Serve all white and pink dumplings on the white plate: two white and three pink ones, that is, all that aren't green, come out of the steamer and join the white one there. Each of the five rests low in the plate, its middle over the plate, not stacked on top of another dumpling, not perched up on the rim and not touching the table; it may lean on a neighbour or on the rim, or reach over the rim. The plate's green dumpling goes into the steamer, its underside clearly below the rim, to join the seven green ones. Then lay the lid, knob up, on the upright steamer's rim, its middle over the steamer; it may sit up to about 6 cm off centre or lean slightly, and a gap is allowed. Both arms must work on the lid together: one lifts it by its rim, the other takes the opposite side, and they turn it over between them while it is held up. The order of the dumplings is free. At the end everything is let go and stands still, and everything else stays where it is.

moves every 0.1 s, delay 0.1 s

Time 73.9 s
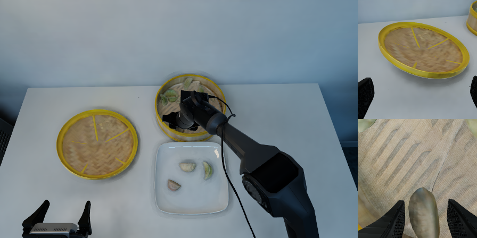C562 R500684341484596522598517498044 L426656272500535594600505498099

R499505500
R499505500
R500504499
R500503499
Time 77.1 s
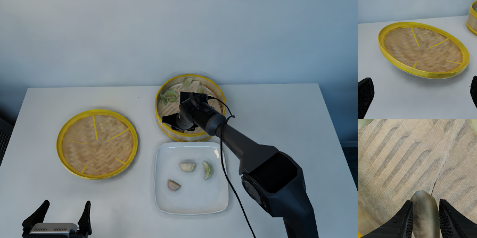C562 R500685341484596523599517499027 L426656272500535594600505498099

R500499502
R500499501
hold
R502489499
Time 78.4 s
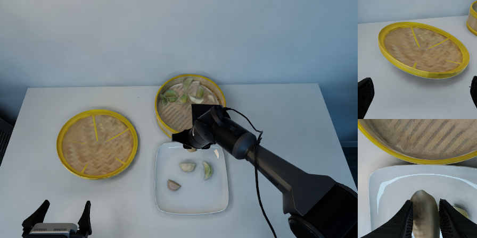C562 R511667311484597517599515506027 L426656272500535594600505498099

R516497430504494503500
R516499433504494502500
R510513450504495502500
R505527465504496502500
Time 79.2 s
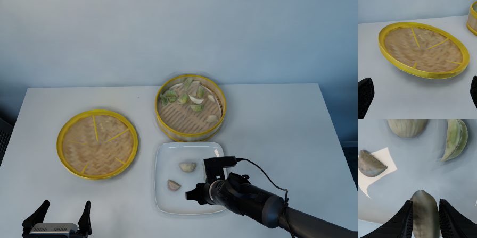C562 R517682283482597517598516513027 L426656272500535594600505498099

R494524509503498501500
R495517507503498501500
R497509505503498501500
R498504503
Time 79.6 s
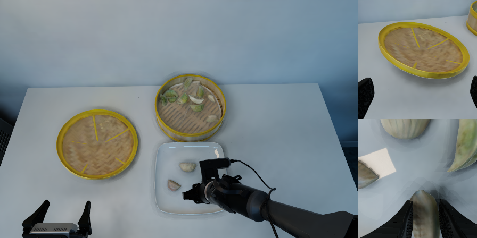C562 R516689285482597518598516514027 L426656272500535594600505498099

R499501502
hold
hold
hold
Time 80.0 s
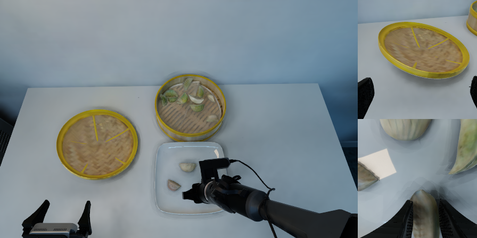C562 R515689285481596518598516515027 L426656272500535594600505498099

hold
hold
hold
hold
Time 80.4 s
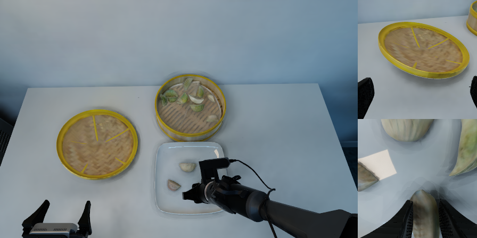C562 R515689286480596519597517516027 L426656272500535594600505498099

hold
R500500500500500500516
R500500500500500500516
R500500500500500500510
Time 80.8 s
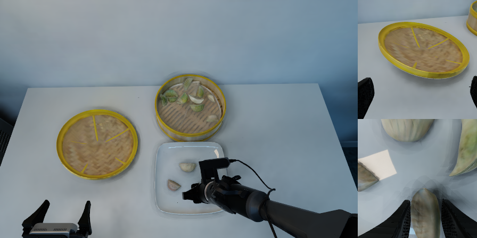C562 R515689286480596519597517516036 L426656272500535594600505498099

hold
hold
hold
hold
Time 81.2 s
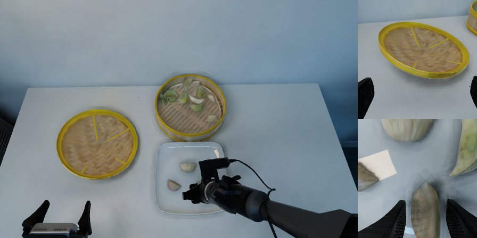C562 R515689286480596519597517516042 L426656272500535594600505498099

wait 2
R502489498
R504478496
R509459497499501497500
R512445500499502495500
R512452511499502492500
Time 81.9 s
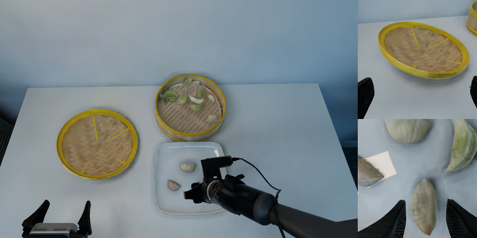C562 R517682285482596520598515516042 L426656272500535594600505498099

R513465520499502491500
R512482526500502490500
R512492528500501490500
R512499527499501488500
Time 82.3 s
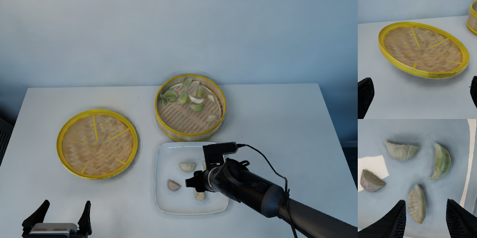C562 R519671292490597521599507513042 L426656272500535594600505498099

R511500526499502488500
R508499517499501491500
R507499509499501495500
R505499503
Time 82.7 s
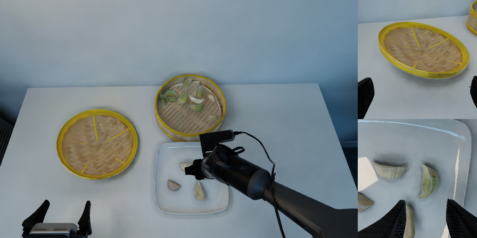C562 R521671299500598521599497513042 L426656272500535594600505498099

R503499502
R502499502
R502499501
R502499501
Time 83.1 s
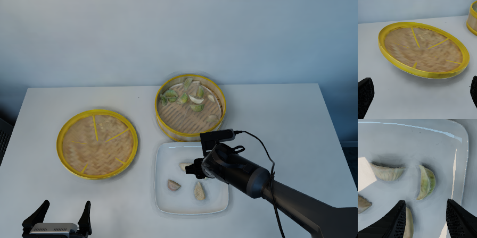C562 R522671299501598521599496512042 L426656272500535594600506498099

hold
hold
hold
hold
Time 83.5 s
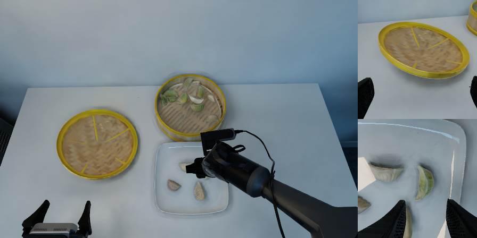C562 R522671300502598520599496512042 L426656272500535594600506498099

R500511502
R501521503
R502534505
R503542506
R503540507
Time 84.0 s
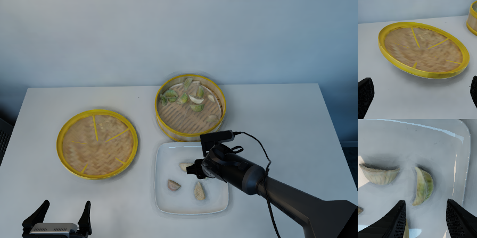C562 R523678300503598519599495512042 L426656272500535594600506498099

R502535506
R501526505
R500520503
R500512501
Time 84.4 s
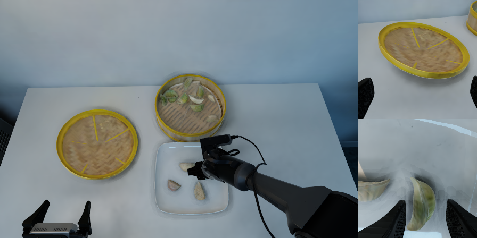C562 R524689302503598519599494513042 L426656272500535594600506498099

R500506500
R500503499
R500502499
R500502499
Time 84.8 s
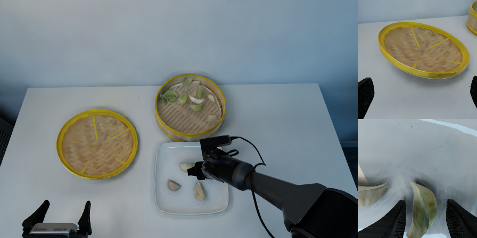C562 R524690303503598520599495513042 L426656272500535594600506498099

R500502499
hold
hold
hold
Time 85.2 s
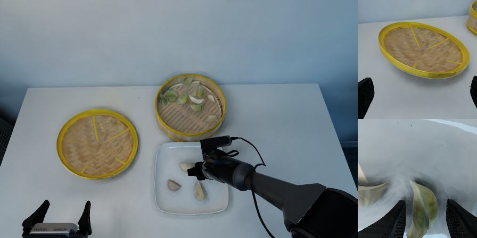C562 R524691303502598520599495512042 L426656272500535594600506498099

hold
hold
R500500500500500500495
R500500500500500500495
R500500500500500500492
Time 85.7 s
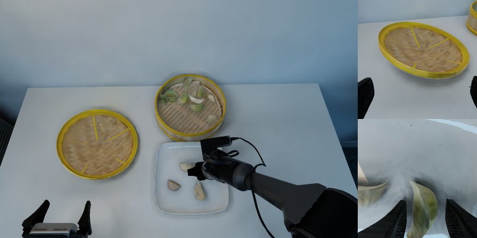C562 R524691303502598520599495512039 L426656272500535594600506498099

R500500500500500500492
R500500500500500500492
R500500500500500500492
R500500500500500500492
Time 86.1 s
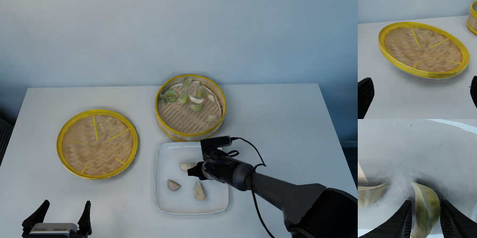C562 R524691303502598520599495512027 L426656272500535594600506498099

R500500500500500500492
R500500500500500499492
R500500500500500500495
R500500500500500500495
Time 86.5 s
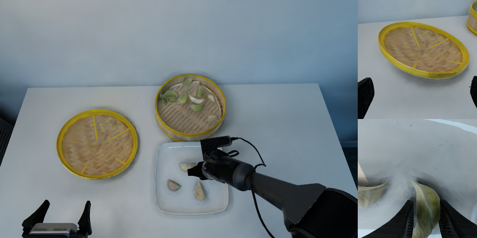C562 R524691303502598520599495512026 L426656272500535594600506498099

R500500499500500500506
hold
hold
hold
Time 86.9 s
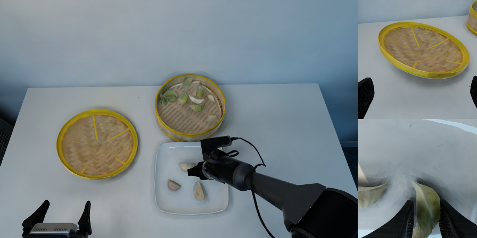C562 R524691303502598520599495512026 L426656272500535594600506498099

R500490498
R499479496
R498458493501500500500
R497439491
R492435501503500502500
R490439511504499503500
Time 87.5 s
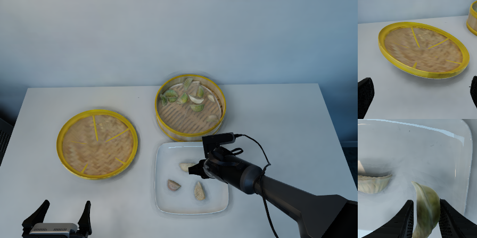C562 R524676302503598522599495510026 L426656272500535594600506498099

R486457534506499504500
R483471551507499504500
R480484567508500505500
R480493573507500504500
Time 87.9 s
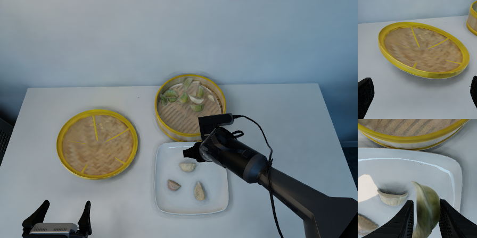C562 R519666313499596528599498511026 L426656272500535594600506498099

R482506572507499504500
R483515569507499504500
R486527553506499504500
R488534540505499503500
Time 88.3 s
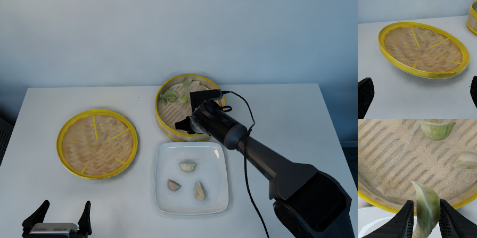C562 R513670336496594535599500511026 L426656272500535594600506498099

R491531526504499503500
R494525519503499502500
R496515515503500502500
R497509513503500502500
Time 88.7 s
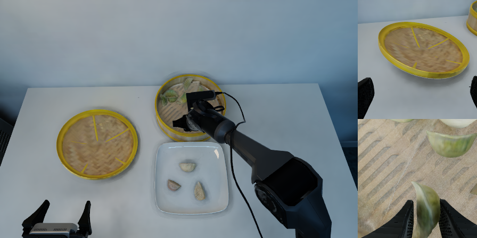C562 R511683343495593535599501512026 L426656272500535594600506498099

R497501510503500502500
R497496508503500502500
R497496507503500502500
R498496506
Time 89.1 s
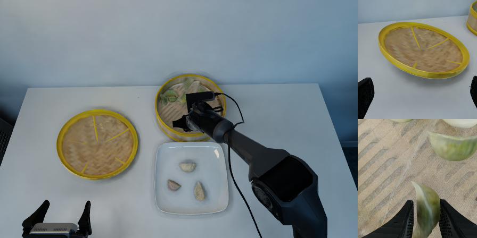C562 R511685344494593536599501512026 L426656272500535594600506498099

R498496506
R499496505
R499497503
R499497503
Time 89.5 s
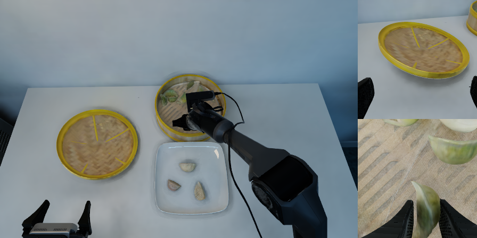C562 R510685345493592537599502512026 L426656272500535594600506498099

R499497502
R499498502
hold
hold
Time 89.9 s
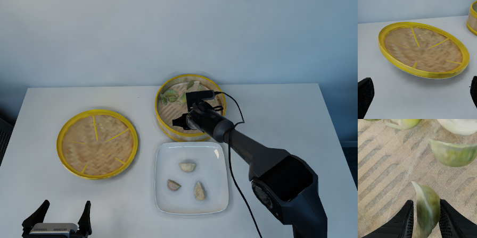C562 R510684345493592538599503512026 L426656272500535594600506498099

hold
hold
R500500499500500500514
R500500499500500500511
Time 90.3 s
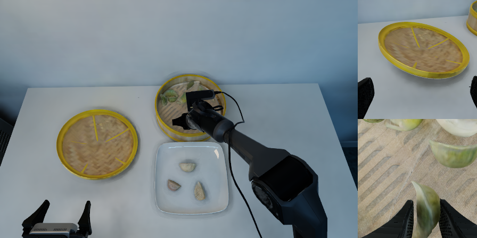C562 R510684345493592538599503512030 L426656272500535594600506498099

R500500500500500500506
hold
hold
hold
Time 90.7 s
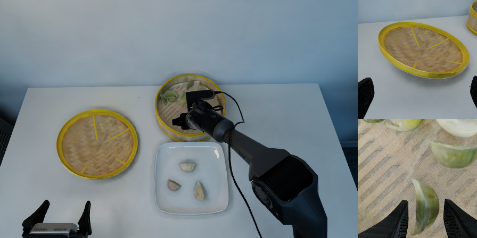C562 R510684345493592538599503512037 L426656272500535594600506498099

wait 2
R501491497
R502482494500499499500
R509468497500496497500
R515458501500493495500
R527464520501489493500
